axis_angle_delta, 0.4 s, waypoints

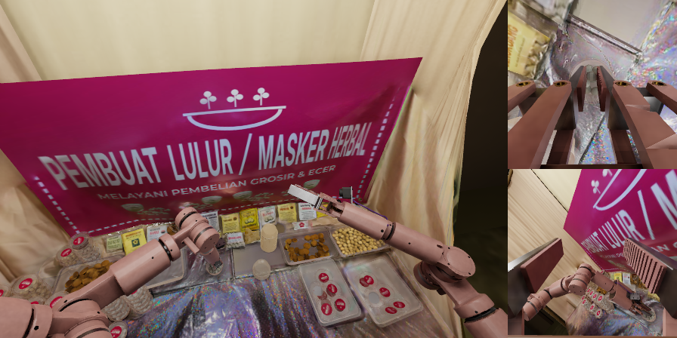R 450 -87 454, 46 88 13, 71 -28 -65, 68. L 501 132 54, 21 -10 -97, -80 -59 -12, 12. Base. Camera 57 1 833, 77 0 -63, 1 -100 0

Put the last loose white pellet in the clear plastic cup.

right position: 0.0 0.0 0.0; gripper: 6.9
left position: 0.1 -0.2 0.0; rotation: -0.58 -0.81 -0.03 0.3; gripper: 0.9
base: 0.0 0.0 0.0
